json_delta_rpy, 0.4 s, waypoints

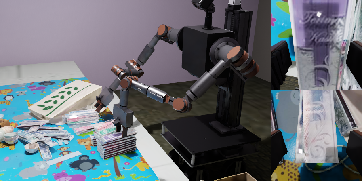R 601 -281 94, 63 -6 -77, -9 -100 1, 67. L 569 168 124, 9 1 -100, 22 -98 1, 58. Camera 1034 1674 946, -32 -88 -34, -94 34 0

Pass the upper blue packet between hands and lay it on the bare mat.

{"right": {"position": {"x": 0.1, "y": -0.2, "z": -0.6}, "rotation": {"roll": 0.1, "pitch": 0.2, "yaw": 0.0}, "grip": 0.56}, "left": {"position": {"x": 0.0, "y": 0.9, "z": 36.9}, "rotation": {"roll": 0.4, "pitch": 0.1, "yaw": -0.1}, "grip": 1.00}}
